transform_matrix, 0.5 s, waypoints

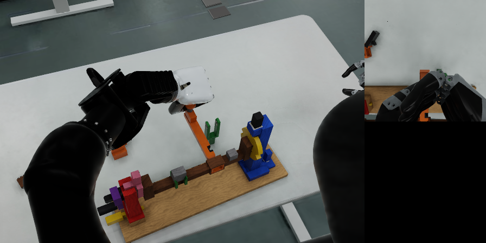R 441 -319 205, 44 90 -8, 89 -41 21, 31, tips -46 122 179, -51 175 197, -52 124 145, -72 130 134, -91 136 124. L 518 11 131, 2 -1 -100, 16 -99 1, 13, tips 52 117 185, 55 168 195, 55 125 144, 76 130 135, 96 133 126. Camera -14 172 858, 56 -15 -82, -26 -97 0
right matrix: -0.154 0.887 0.436 0.441 0.159 -0.414 0.896 -0.319 0.975 0.207 -0.078 0.205; gripper: 0.031; thumb: -0.046 0.122 0.179; index: -0.051 0.175 0.197; middle: -0.052 0.124 0.145; ring: -0.072 0.130 0.134; little: -0.091 0.136 0.124
left matrix: 0.987 0.160 0.015 0.518 0.160 -0.987 -0.009 0.011 0.013 0.011 -1.000 0.131; gripper: 0.013; thumb: 0.052 0.117 0.185; index: 0.055 0.168 0.195; middle: 0.055 0.125 0.144; ring: 0.076 0.130 0.135; little: 0.096 0.133 0.126

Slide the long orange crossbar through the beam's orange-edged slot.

right matrix: -0.154 0.887 0.436 0.441 0.159 -0.413 0.897 -0.319 0.975 0.207 -0.077 0.205; gripper: 0.036; thumb: -0.046 0.123 0.178
left matrix: 0.985 0.172 -0.004 0.509 0.172 -0.985 -0.025 0.011 -0.008 0.024 -1.000 0.128; gripper: 0.000
